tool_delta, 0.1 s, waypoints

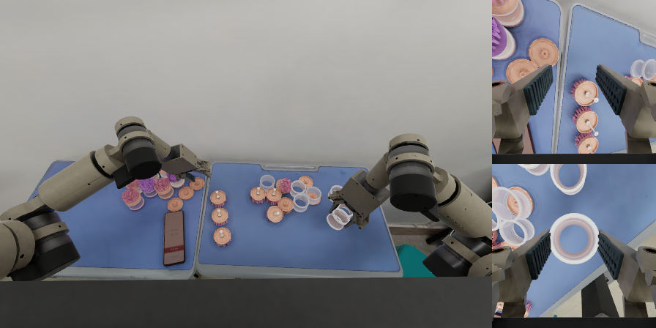R 268 619 278, -4 100 4, 60 6 -80, 48. L -146 628 421, 29 92 25, 95 -32 9, 49. Base. Head 0 53. Camera 721, 0 80 60, 100 0 0

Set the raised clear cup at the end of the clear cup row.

R516516506501512490486 L512487504514506509499 B500500500 E500499
